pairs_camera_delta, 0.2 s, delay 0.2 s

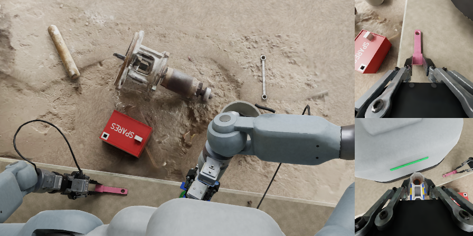R 44 237 1163, -25 67 70, -89 -44 10, 34. L -271 245 1414, 66 22 72, -10 97 -21, 24. Camera 1551, 0 -21 -98

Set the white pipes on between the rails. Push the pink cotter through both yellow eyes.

R: position x=+0 y=+2 z=+13 rotation rx=+0.0 ry=+0.1 rz=+0.1 grip=-34 | L: position x=+0 y=+0 z=+0 rotation rx=+0.0 ry=+0.0 rz=+0.1 grip=-24
